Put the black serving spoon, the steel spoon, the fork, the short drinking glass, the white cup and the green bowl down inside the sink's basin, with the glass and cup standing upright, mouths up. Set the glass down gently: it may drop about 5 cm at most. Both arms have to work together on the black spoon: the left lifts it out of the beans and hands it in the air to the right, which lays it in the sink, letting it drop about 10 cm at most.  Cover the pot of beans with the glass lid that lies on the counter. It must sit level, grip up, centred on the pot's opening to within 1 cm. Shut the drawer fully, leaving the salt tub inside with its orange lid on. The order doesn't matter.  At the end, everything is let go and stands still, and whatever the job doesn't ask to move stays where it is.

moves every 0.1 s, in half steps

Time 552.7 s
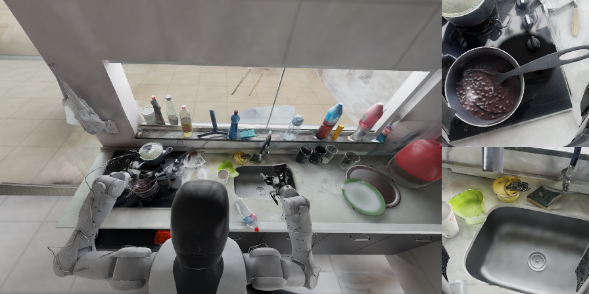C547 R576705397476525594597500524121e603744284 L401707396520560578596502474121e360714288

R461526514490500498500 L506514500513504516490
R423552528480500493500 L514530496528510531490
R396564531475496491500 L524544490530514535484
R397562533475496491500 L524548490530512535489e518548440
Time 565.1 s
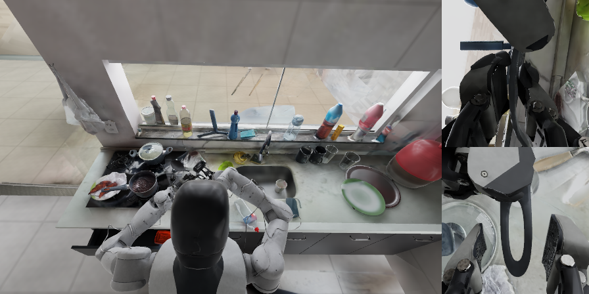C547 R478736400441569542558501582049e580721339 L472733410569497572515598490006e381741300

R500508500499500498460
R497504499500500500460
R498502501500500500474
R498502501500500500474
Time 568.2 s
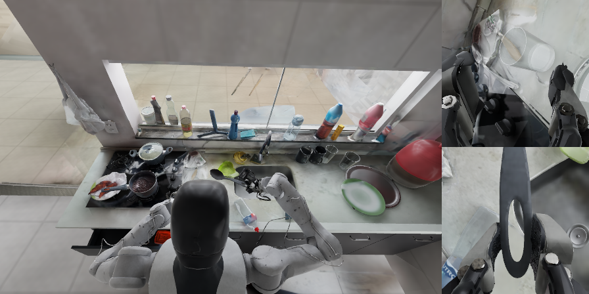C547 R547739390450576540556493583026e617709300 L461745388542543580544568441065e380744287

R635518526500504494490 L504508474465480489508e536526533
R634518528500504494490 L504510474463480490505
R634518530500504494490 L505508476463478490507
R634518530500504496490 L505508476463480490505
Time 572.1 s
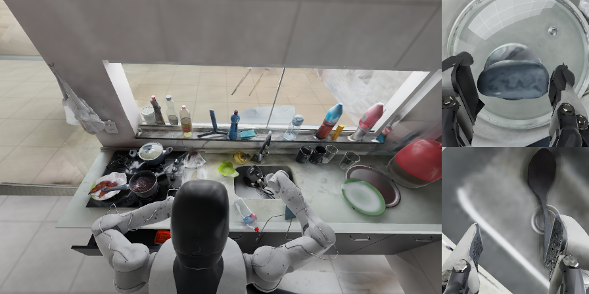C547 R562762414465580548570489570063e613707311 L464771371523588541587500451065e376721319

R358476493503506507509 L500502500498500501460
R357480495504506509506e470530543 L500502500500500500460
R358484493501508508510e462536549 Le497488503
R357488491501508508507 Le498488505
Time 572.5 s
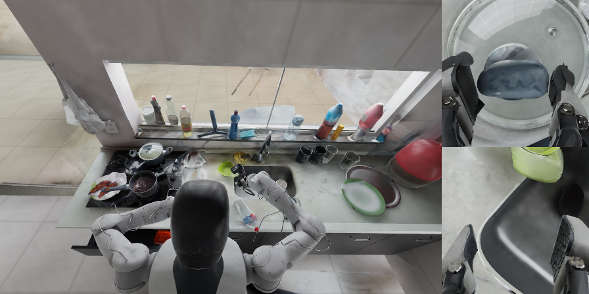C547 R535759413465578552576491564073e607711320 L465771371523588541587500450065e376720319

R355486492503508507509 L496478500
R357486491501508508506 L496454500
R356488489501508508509 L471416519502496499490
R360488492501508508507 L446392531504492498490
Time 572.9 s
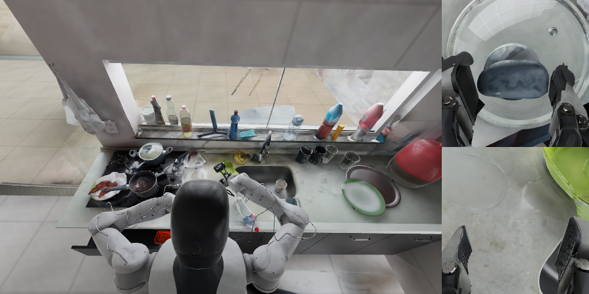C547 R508756412465575557582495557084e593715332 L460761371522590538588499452065e374715319

R359488490500508506510e404528560 L430382540506490500490
R362488493500510506507e395528555 L431384538506490500490e462422477
R357488491502510510509 L420394542506488498490e460422467
R361486494501510508506 L408400550508488499490
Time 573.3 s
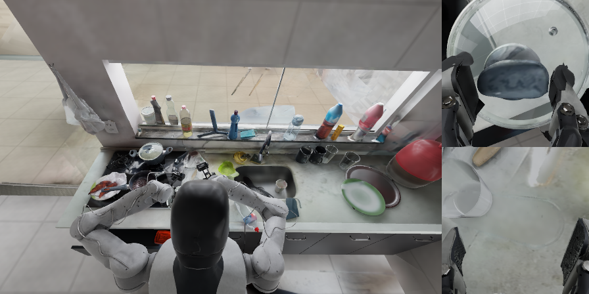C547 R480753411467572560587499549095e574719343 L444741377519590540590500457065e366702314

R380492492500506504506 L397420550506488500490
R398490495502504504500 L393434550504488498490
R445496497e444512506 L385458551504486498490
R480500498e475516497 L381472552504486498490e479468450
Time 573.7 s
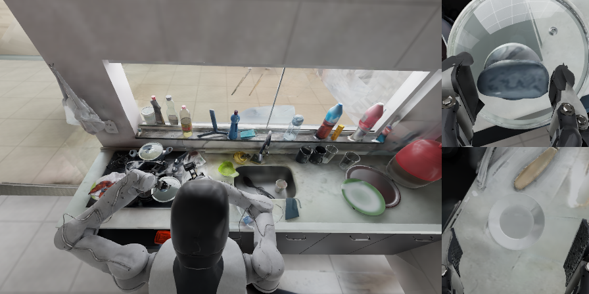C547 R464752410467571562588500547099e559720347 L422731386516589542593501464065e361696305

L380488551503488497490e483474455
L378490551504488498490
L378496549502488499490
L380496551503488497490
